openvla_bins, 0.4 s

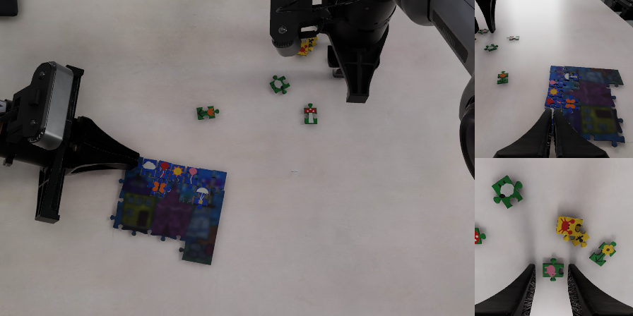R 120 -115 907, -6 32 95, 3 -95 32, 29. L -119 1 841, 86 24 44, -9 94 -34, 1. Camera 831, 6 -31 -95

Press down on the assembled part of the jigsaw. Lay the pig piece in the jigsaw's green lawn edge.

128 128 128 128 128 128 72 127 130 134 128 128 128 3
